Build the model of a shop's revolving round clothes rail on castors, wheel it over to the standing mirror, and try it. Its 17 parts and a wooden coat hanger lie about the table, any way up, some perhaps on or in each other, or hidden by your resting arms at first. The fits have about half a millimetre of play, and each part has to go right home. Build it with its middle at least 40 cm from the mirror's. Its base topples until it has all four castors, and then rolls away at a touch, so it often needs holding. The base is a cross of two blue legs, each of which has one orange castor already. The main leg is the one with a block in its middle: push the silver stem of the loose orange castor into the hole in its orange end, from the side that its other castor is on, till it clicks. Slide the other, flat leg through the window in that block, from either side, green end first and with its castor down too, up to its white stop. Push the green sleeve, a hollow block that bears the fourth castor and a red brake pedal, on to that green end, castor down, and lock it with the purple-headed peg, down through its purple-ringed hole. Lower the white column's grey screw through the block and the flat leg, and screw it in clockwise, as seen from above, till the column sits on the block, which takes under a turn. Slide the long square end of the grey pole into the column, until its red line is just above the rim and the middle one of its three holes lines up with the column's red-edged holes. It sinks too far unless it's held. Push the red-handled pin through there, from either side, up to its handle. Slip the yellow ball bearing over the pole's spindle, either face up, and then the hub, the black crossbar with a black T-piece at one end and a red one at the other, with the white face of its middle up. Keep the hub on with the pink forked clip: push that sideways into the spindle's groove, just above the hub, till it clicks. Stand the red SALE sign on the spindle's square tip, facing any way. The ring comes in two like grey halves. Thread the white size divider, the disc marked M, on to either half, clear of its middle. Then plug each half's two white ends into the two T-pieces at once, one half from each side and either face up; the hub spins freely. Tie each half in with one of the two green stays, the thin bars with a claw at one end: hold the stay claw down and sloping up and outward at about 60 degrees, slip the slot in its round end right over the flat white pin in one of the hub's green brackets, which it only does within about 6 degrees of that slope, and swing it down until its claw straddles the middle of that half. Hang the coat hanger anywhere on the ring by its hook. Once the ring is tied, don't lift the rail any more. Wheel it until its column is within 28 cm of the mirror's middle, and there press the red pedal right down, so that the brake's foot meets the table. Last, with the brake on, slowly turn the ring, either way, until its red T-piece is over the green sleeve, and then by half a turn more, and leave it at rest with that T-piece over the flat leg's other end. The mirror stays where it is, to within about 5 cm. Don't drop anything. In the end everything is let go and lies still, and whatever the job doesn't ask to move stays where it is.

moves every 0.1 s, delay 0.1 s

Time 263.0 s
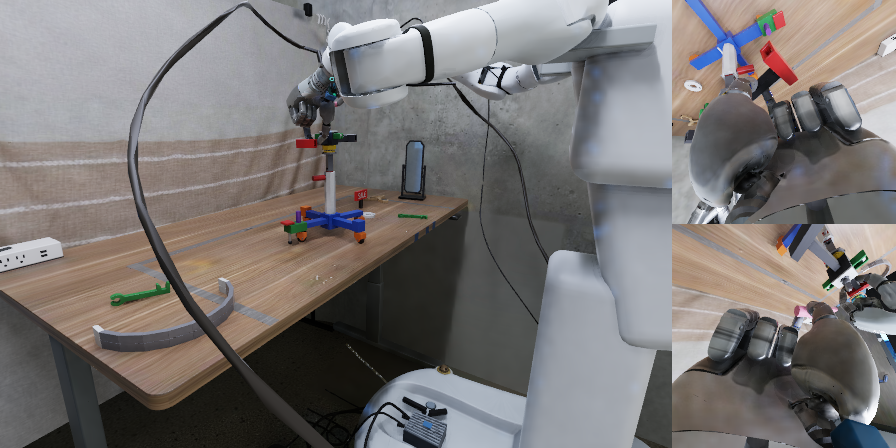C516 R501494542479589458588498452013e634473570 L488518503500600500412500548009e514486386

R507532483499501499490
R504525486
R502520487
R499514488
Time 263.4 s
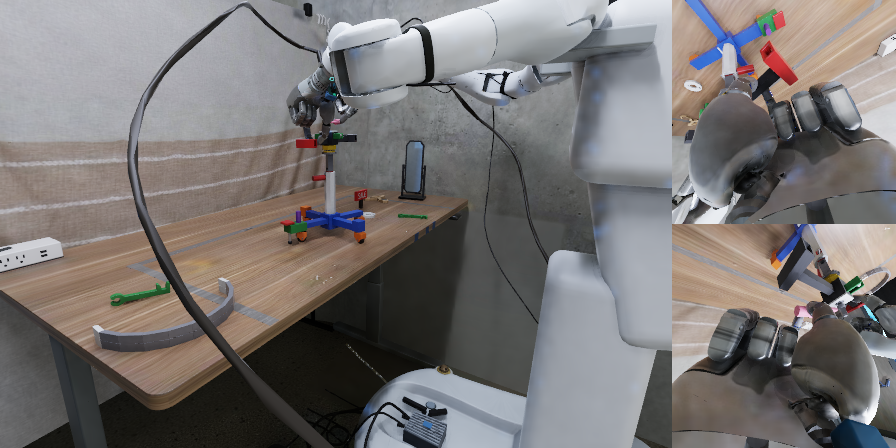C516 R503505537480588458587496451013e636477569 L488518503500600500412500548009e514485386

R497511489
R497504492 Le499494500
R499499495 Le499495500
R499497497
